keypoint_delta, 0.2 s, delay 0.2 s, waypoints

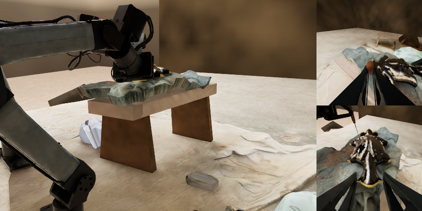R -51 110 777, 20 47 86, 98 -10 -17, 57. L -89 49 986, 98 15 -9, -8 -9 -99, 13. Camera 415, 0 24 97, 100 0 0

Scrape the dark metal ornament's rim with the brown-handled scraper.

R499500501541496492461504506 L490497499500500507500496481
